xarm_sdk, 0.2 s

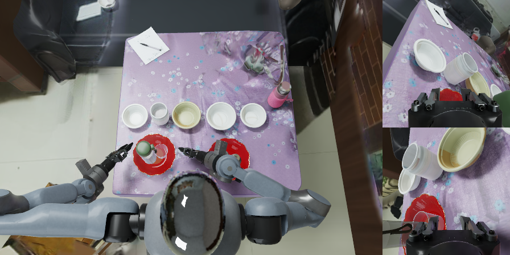R 313 38 78, 40 62 -68, -3 -73 -68, 41. L 322 284 127, 74 -46 -50, 0 -74 67, 41. Camera 14 2 1330, 31 0 -95, 0 -100 0
right.set_servo_cartesian([312.9, 37.6, 77.5, -134.9, -15.9, -17.5])
right.set_gripper_position(341)
left.set_servo_cartesian([322.2, 284.4, 126.5, 126.5, -33.2, 36.3])
left.set_gripper_position(334)

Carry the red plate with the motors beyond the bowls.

right.set_servo_cartesian([328.6, 8.1, 99.9, -133.9, -17.8, -18.2])
right.set_gripper_position(343)
left.set_servo_cartesian([356.6, 272.7, 175.2, 128.8, -31.5, 32.5])
left.set_gripper_position(347)
